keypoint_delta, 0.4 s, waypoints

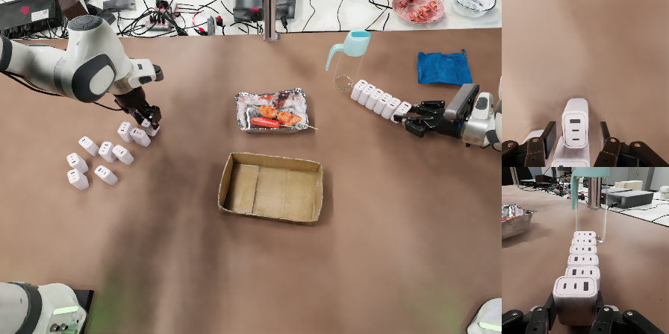R 420 744 560, -67 42 61, 67 -1 75, 44. L -361 733 546, 1 100 -1, 92 -2 -40, 54. Camera 782, -5 89 46, 100 5 0

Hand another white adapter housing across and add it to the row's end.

R499508507528505529476506470 L502505507494501503501500498
